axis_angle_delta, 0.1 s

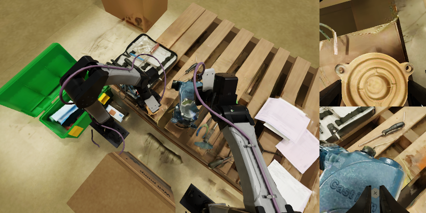R 373 29 220, 46 52 -72, 75 -66 0, 8. L 228 192 23, -11 -44 -89, -96 26 -1, 69. Camera 56 5 768, 26 20 -95, 61 -79 0

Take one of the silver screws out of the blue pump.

right position: -0.1 0.0 0.0; rotation: 0.49 -0.52 0.70 0.7; gripper: 0.0
left position: -0.1 0.0 -0.2; rotation: -0.51 0.86 0.02 0.7; gripper: 9.0
